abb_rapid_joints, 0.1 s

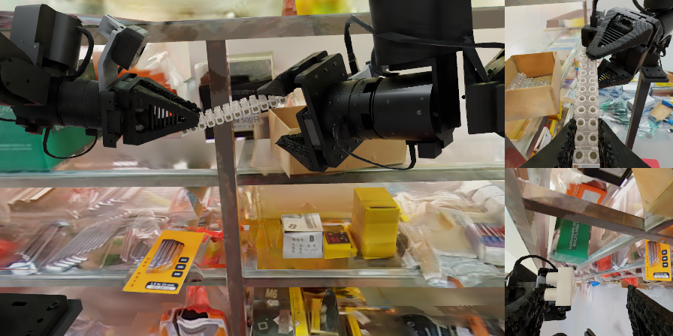R joints 69 75 19 45 20 78, 190 8 126, 66 72 -18, 8 -32 -94, 66. L joints -10 60 16 15 69 32, 189 113 127, 13 -98 -17, -99 -11 -9, 21. Camera -246 -6 227, 93 10 -36, 9 -100 -4
T_ROB_R: MoveAbsJ [68.7,75.0,18.8,45.1,20.1,78.4], vmax, fine, tool0;
T_ROB_R: g_MoveTo 66.3;
T_ROB_L: MoveAbsJ [-10.1,59.8,16.4,15.2,69.2,32.2], vmax, fine, tool0;
T_ROB_L: g_MoveTo 20.6;

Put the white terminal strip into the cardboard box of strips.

T_ROB_R: MoveAbsJ [68.0,74.8,20.4,46.9,19.9,78.1], vmax, fine, tool0;
T_ROB_R: g_MoveTo 66.0;
T_ROB_L: g_MoveTo 0.0;
